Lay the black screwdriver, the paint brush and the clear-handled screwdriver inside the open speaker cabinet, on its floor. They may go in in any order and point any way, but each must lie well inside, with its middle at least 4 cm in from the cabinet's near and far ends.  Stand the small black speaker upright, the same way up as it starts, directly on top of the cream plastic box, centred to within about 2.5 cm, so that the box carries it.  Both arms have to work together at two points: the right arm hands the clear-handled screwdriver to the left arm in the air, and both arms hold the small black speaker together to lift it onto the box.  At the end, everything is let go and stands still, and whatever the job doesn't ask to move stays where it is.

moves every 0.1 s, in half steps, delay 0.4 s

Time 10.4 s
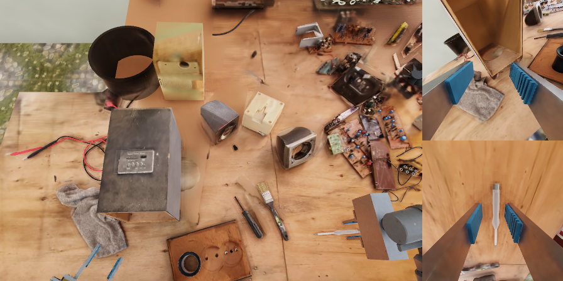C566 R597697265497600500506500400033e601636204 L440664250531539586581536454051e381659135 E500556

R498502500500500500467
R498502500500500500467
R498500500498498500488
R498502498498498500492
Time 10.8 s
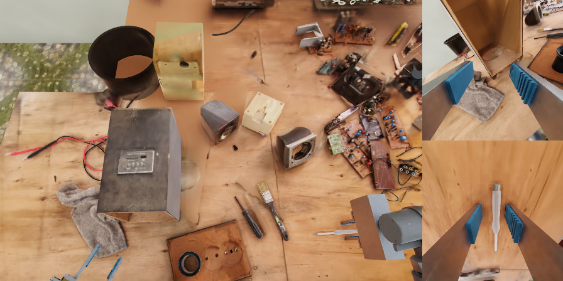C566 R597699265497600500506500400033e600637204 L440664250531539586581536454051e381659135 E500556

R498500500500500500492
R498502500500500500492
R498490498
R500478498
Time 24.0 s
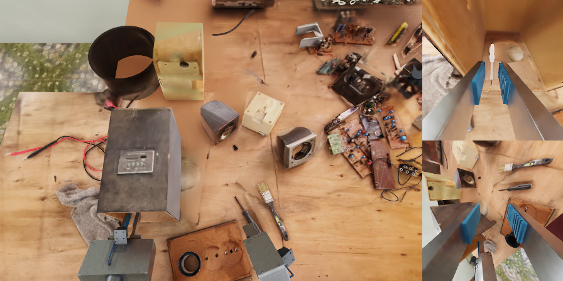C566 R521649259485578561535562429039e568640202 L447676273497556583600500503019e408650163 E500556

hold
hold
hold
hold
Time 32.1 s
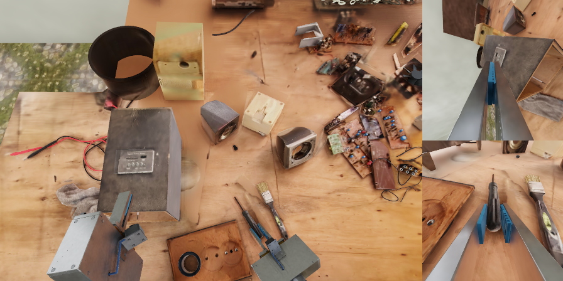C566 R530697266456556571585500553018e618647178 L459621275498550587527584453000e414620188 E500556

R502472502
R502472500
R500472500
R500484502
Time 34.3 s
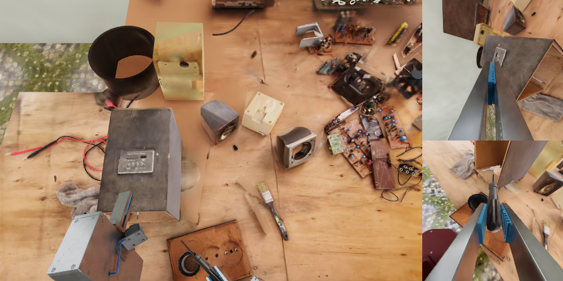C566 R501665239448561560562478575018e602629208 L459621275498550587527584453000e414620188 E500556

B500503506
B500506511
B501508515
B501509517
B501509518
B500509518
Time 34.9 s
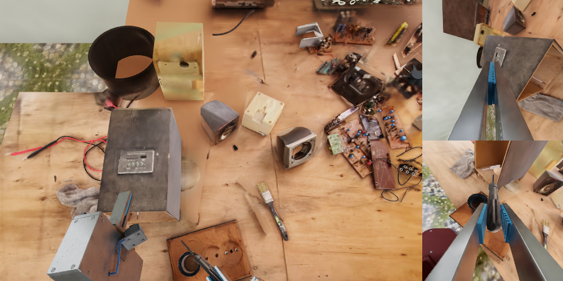C566 R500665239448561560562478575018e601629209 L459621275498550587527584453000e413620188 E500556

B500509519
B500509519
B500509519
B500509518
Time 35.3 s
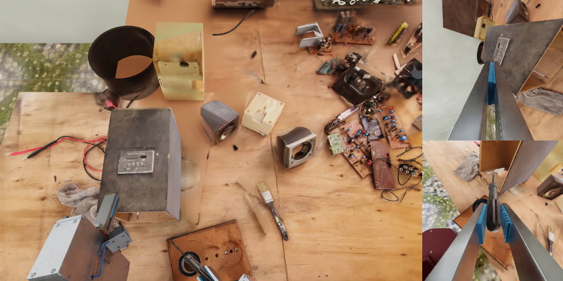C566 R494665240446561558559478577018e596629212 L452621274495550587528584454000e410620185 E500556

B500509518
B500509518
B501509518
B501510519
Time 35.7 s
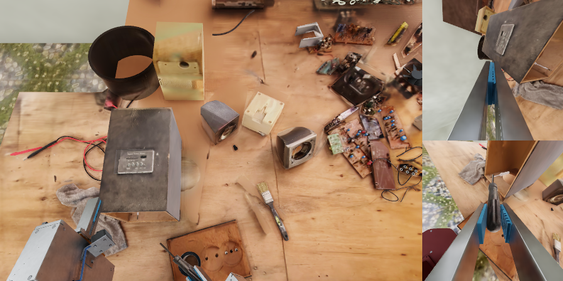C566 R488665239444561556556478580018e591629216 L445621272491550586530584455000e406620182 E500556

B500507513
B500505508
hold
hold
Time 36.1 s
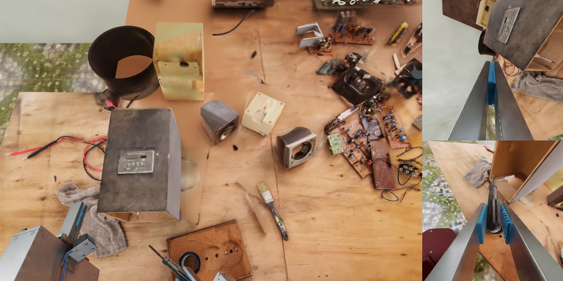C566 R482665239442561554553478582018e586629219 L437621270488550586532584456000e402620178 E500556

hold
hold
R497504503e497502501
R492510512500504500490e489502501
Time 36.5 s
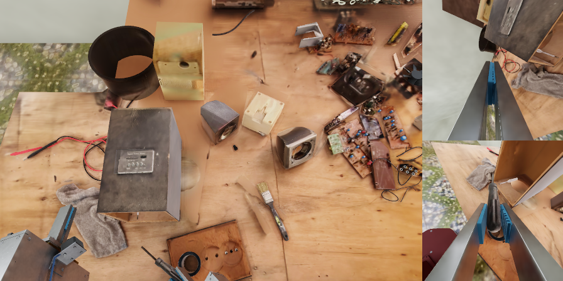C566 R479665239441561553552478583018e583629221 L433621269487550586533584456000e400620177 E500556

R485518522498510499490e477506501
R476526530496512501490e466506502
R471530539495516503490e460506500
R467534546495520503490e448508498
R461536551497524503490e439508495
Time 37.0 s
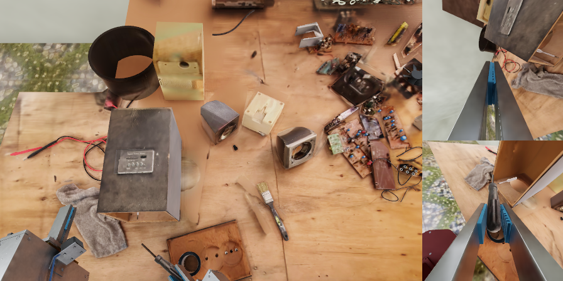C566 R478667241442561554554479581018e581629221 L433621269487550586533584456000e399620177 E500556

R460536553497526503490e433508494
R462534555496528505490e432506491
R462530555496528505490e428504488
R462524553498528506490e428502484
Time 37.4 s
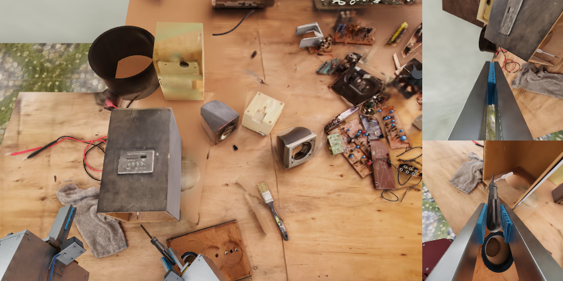C566 R472673250450562560566482573018e572631221 L433621269487550586533584456000e399620177 E500556

R465518550500530508490e427500479
R471514545501530509490e429498478
R475508540501528511490e434496475
R478502535501526511490e439496473
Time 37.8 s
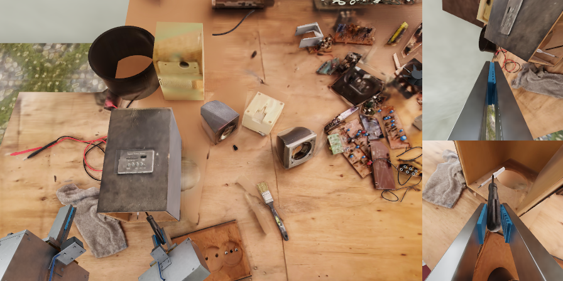C566 R464680263462562568581486558018e557631218 L433621269487550586533584456000e399620176 E500556

R482498530501524509490e444494472
R486496523501522509490e450494474
R490494520503520509490e457494476
R493494515502516507490e467494479
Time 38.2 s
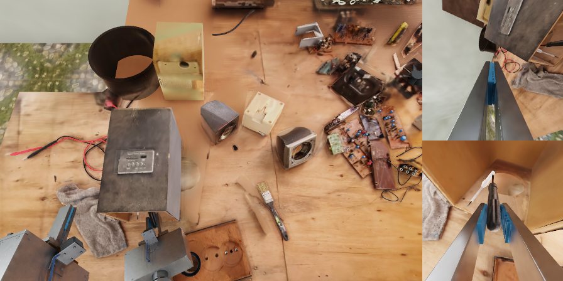C566 R459683273474560576592492538018e543631214 L433621269487550586533584456000e399620176 E500556

R496496511501510504490e476496484
R496498505501506503490e486498491
Re493498496
hold
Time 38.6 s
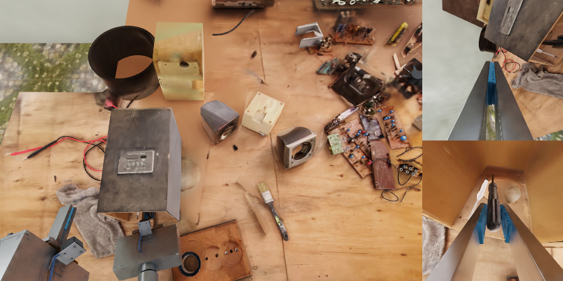C566 R457682278483557580598498522018e533629209 L433621269487550586533584456000e399620176 E500556

hold
hold
hold
R500510500
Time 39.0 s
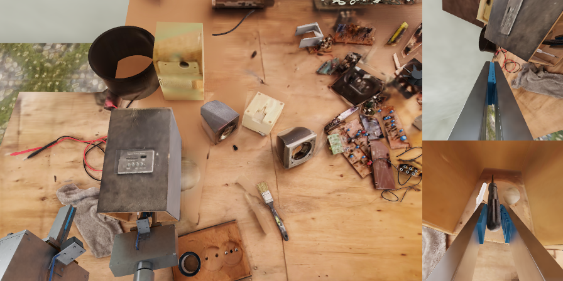C566 R456681279485556581598500518018e530629207 L433621269487550586533584456000e399620176 E500556

R500518500
R500524500
R500524500
R499514497500500500514
R498504499500500500509
hold
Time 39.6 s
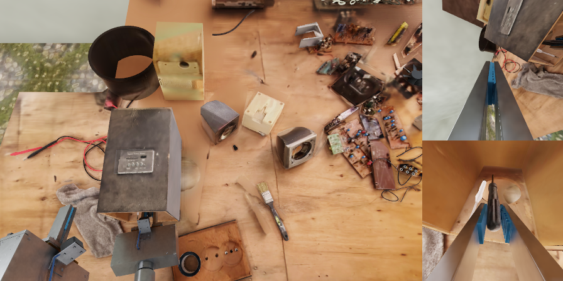C566 R456683279485556581598500518018e530629206 L433621269487550586533584456000e399620176 E500556

hold
hold
hold
hold
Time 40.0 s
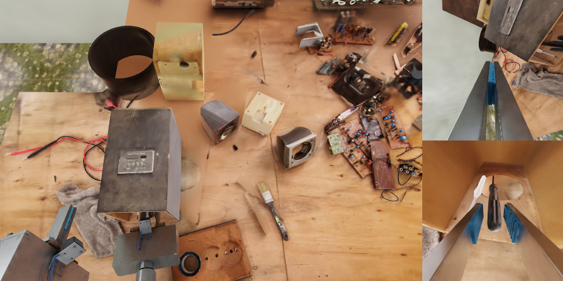C566 R456686279485556581598500518029e529630205 L433621269487550586533584456000e399620176 E500556

R500490500
R500480500
R502480492
R505482485
R506482481
R505484483
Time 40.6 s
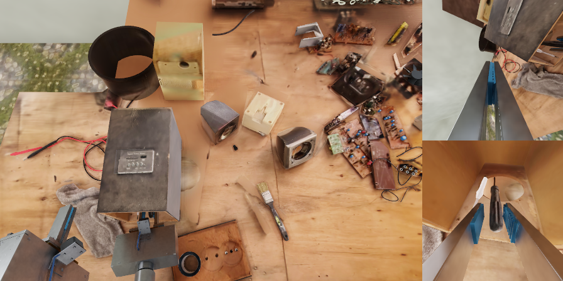C566 R456684279485556581598500519028e529630205 L433621269487550586533584456000e399620176 E500556

R505484483
R503482482
R504482480
R506482481e508512496
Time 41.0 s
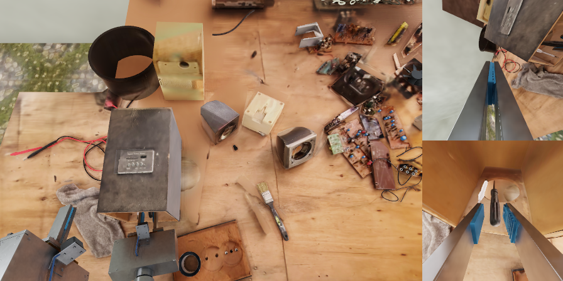C566 R456680276485556581598500518028e531629207 L433621269487550586533584456000e399620176 E500556

R505482483500500500510e508514496
R504484480500500500510
R502490488
R501500498
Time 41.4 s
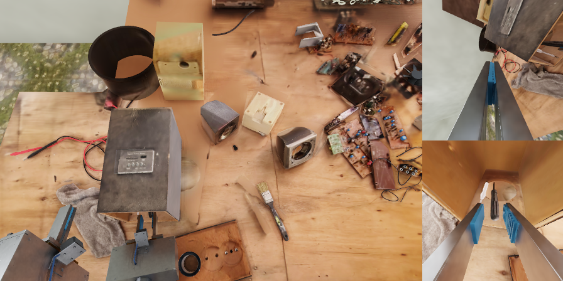C566 R457676272485556581598500518028e533629208 L433621269487550586533584456000e399620176 E500556

hold
hold
hold
R501502498499498502500e508504502
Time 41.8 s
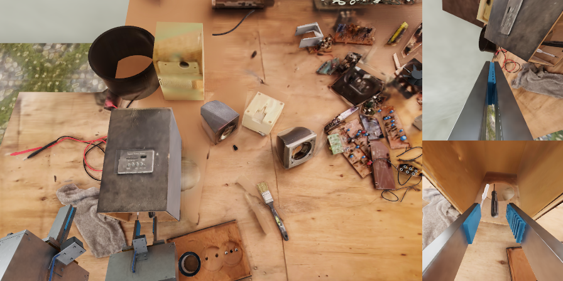C566 R458673269484556581598500519037e534631208 L433621269487550586533584456000e399620176 E500556

R503504490501494504500e523516505
R508504482501488509500e546528508
R513502471500484513500e567538508
R522492465501482517500e578542504
R527480460502482520500e586542500
R535470463504486520500e585536495
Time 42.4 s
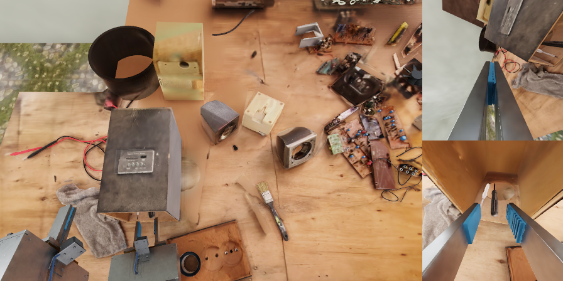C566 R458673267481555581598502522037e537633208 L433621269487550586533584456000e399620176 E500556

R536466465504488520500e578530493
R532468472503490516500e563522493
R524478484503496509500e539512496
R510492495e515506498
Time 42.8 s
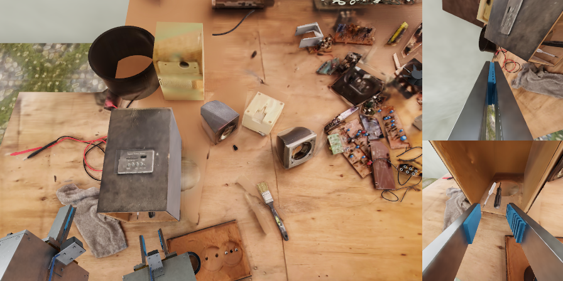C566 R462670259463551578593514534037e552641209 L433621269487550586533584456000e399620176 E500556

hold
hold
hold
hold
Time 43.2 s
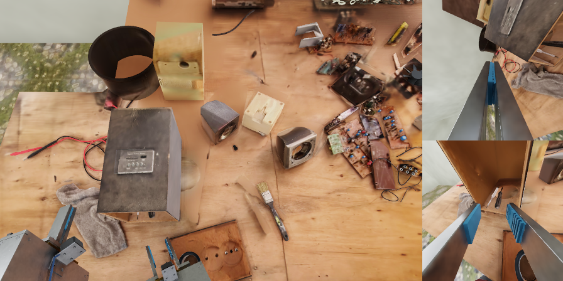C566 R467664254454545577589522540037e563644208 L433621269487550586533584456000e399620176 E500556

R507502504e510500503
R527512515501500498500e528500505
R552524529501500496500e554498509
R576534539504502495500e577494509
R599540546505504491500e595488505
R620542546504502489500e611480499
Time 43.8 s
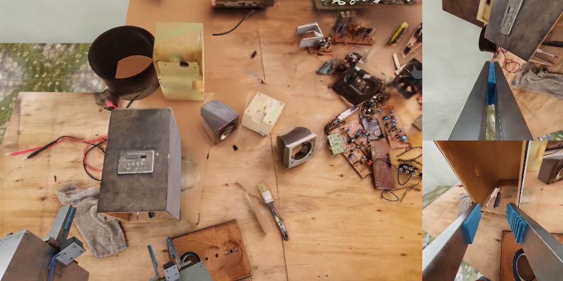C566 R469665255455545577589522540037e566644208 L433621269487550586533584456000e399620176 E500556

R632542540502502488500e622470492
R645542533500502487500e627460483
R650538522498502487500e625450475
R651532512498502487500e618442466
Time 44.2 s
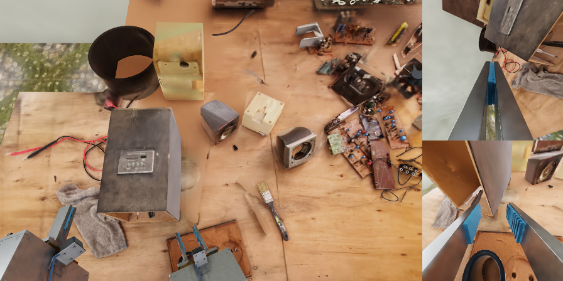C566 R486672263458545579591517539037e582642209 L433621269487550586533584456000e399620176 E500556

R644524503498502487500e604440462
R633520496496502486500e591438457
R619514489493504487500e574442458
R598508487495504490500e558448462
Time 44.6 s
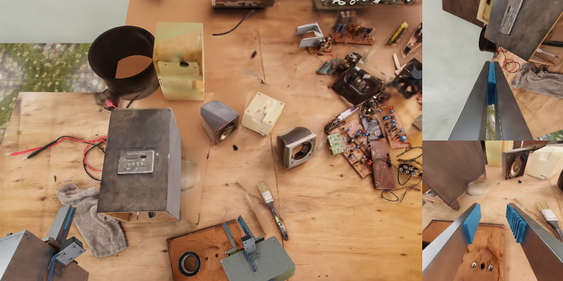C566 R516680269463549579592509538037e608633205 L433621269487550586533584456000e399620176 E500556

R571504487495502494500e541460469
R540502492e522476482
R516502497e508492494
hold
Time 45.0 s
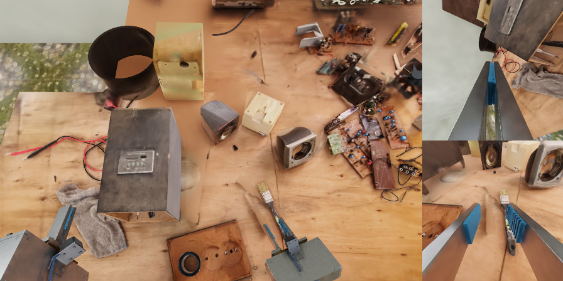C566 R543683268469554578593502536037e626621197 L433621269487550586533584456000e399620176 E500556

hold
hold
hold
R499512502
